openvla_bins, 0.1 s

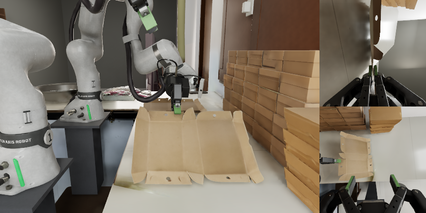R -14 -163 480, 46 86 22, -1 25 -97, 85. L 60 19 769, 1 69 -72, 3 -72 -69, 4. Camera 340, 0 -97 -24

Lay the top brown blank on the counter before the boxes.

128 128 128 128 128 128 253 128 138 132 131 128 128 1
